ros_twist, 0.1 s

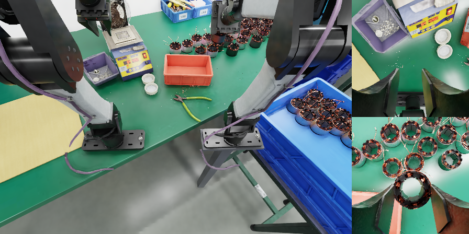R 403 -196 164, 81 1 -59, 1 -100 0, 54. L 268 215 242, 47 1 -88, 1 -100 0, 34. Camera -253 17 544, 54 -4 -84, -4 -100 2

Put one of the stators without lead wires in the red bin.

right_twist: {linear: {x: -0.062, y: 0.129, z: -0.003}, angular: {x: 0.02, y: 0.05, z: 0.02}}
right_gripper: {position: 0.014}
left_twist: {linear: {x: 0.000, y: 0.000, z: 0.000}, angular: {x: 0.00, y: 0.00, z: 0.00}}
left_gripper: {position: 0.035}
